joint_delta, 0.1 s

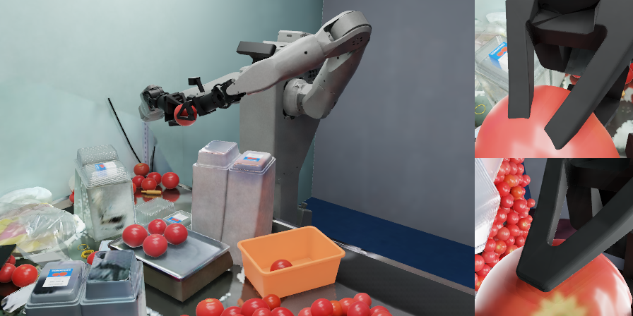R joints -55 -58 44 119 -7 23 35, 509 -37 483, 17 97 -15, 13 13 98, 70. L joints -28 146 33 -117 115 -3 28, 506 -34 488, 16 -87 -47, -99 -17 -3, 85. Torso joints -306. Base. Head 0 54. Camera 1650 1139 913, -73 -60 -34, -63 77 0

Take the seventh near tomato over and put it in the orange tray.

R500500500500500500500489 L500501500501500500500481 B500500500
